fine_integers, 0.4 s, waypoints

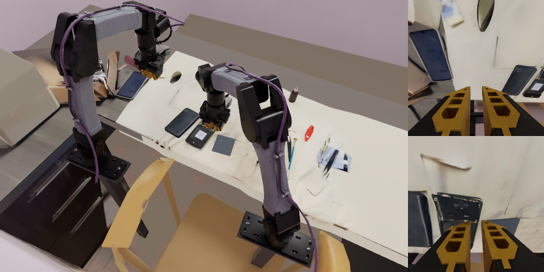R 277 -2 27, -1 -1 -100, 0 -100 1, 13. L 337 270 118, 0 0 -100, -1 -100 0, 14. Camera -275 -204 798, 53 23 -82, 40 -92 0
27693,-206,2657,31360,74,-128,1321,33698,26973,11762,-31374,97,14,1417

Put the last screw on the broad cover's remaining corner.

26581,-1915,5420,31412,74,-54,1267,33696,26973,11773,-31375,98,4,1335
